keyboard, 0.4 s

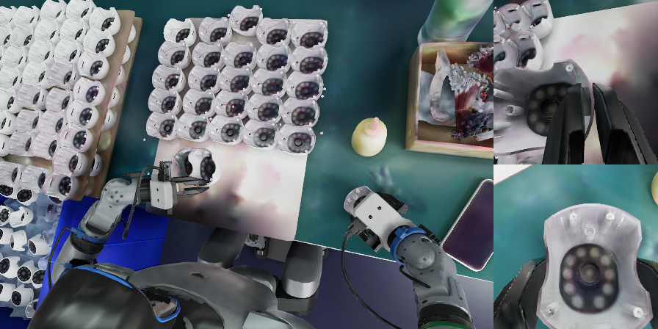R 60 671 25, -42 75 51, 72 -7 69, 61. L -264 619 73, 85 52 12, -4 29 -96, 8. Camera 709, -26 95 17, 96 27 0

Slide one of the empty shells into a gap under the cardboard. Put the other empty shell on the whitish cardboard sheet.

R> a9 w4 x41 L> a17 r1 w1 q3 l1 x8
